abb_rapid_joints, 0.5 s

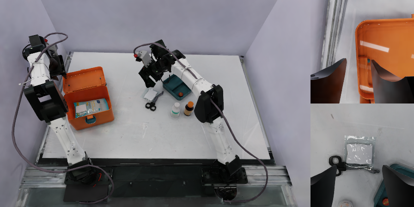R joints 33 139 138 -56 -18 -25, 455 35 135, 27 53 -80, 89 -45 0, 68. L joints 24 128 122 -58 7 6, 468 496 141, 45 7 -89, 27 -96 6, 38. Camera -185 39 940, 52 -3 -85, -1 -100 3
T_ROB_R: MoveAbsJ [33.2,139.1,137.6,-56.1,-17.8,-24.7], vmax, fine, tool0;
T_ROB_R: g_MoveTo 68.4;
T_ROB_L: MoveAbsJ [24.1,127.5,121.8,-58.3,7.1,6.1], vmax, fine, tool0;
T_ROB_L: g_MoveTo 38.4;

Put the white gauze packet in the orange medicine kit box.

T_ROB_R: MoveAbsJ [37.8,132.5,105.1,-23.1,-6.9,-25.7], vmax, fine, tool0;
T_ROB_R: g_MoveTo 86.2;
T_ROB_L: MoveAbsJ [24.1,127.6,121.8,-58.3,7.1,6.1], vmax, fine, tool0;
T_ROB_L: g_MoveTo 37.8;
